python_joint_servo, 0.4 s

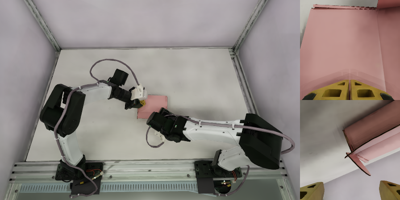R joints 63 84 42 -25 44 -95, 239 -101 83, 74 -7 -67, 38 86 34, 54. L joints -26 109 63 -19 45 56, 311 24 57, -4 -76 -65, -100 4 2, 0. Camera -112 -5 852, 49 -1 -87, -2 -100 0
right.servo_j([1.092, 1.470, 0.733, -0.436, 0.769, -1.664])
right.gripper.move(0.054)
left.servo_j([-0.449, 1.908, 1.106, -0.335, 0.778, 0.971])
left.gripper.move(0.000)

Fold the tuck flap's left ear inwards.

right.servo_j([1.064, 1.500, 0.711, -0.372, 0.715, -1.699])
right.gripper.move(0.055)
